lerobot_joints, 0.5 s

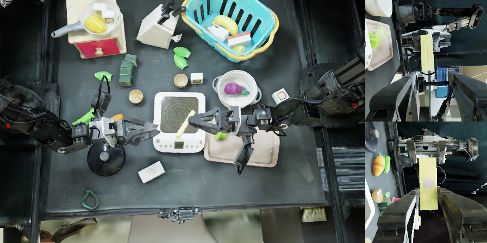R joints 23 9 54 26 -66 -101, -92 -27 179, 0 100 0, 0 0 100, 23. L joints -35 6 58 -45 -72 -72, -109 65 184, 11 -99 1, 1 1 100, 47. Camera -263 3 881, 24 -1 -97, -6 -100 -1
{"right_j1.pos": 23.2, "right_j2.pos": 8.8, "right_j3.pos": 53.7, "right_j4.pos": 26.4, "right_j5.pos": -65.9, "right_j6.pos": -101.5, "right_grip.pos": 35, "left_j1.pos": -34.9, "left_j2.pos": 5.7, "left_j3.pos": 58.0, "left_j4.pos": -44.7, "left_j5.pos": -71.8, "left_j6.pos": -71.6, "left_grip.pos": 69}

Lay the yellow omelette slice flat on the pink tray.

{"right_j1.pos": 22.5, "right_j2.pos": 9.1, "right_j3.pos": 54.4, "right_j4.pos": 25.7, "right_j5.pos": -66.6, "right_j6.pos": -100.8, "right_grip.pos": 0, "left_j1.pos": -34.3, "left_j2.pos": 6.7, "left_j3.pos": 58.2, "left_j4.pos": -44.7, "left_j5.pos": -72.1, "left_j6.pos": -71.5, "left_grip.pos": 68}
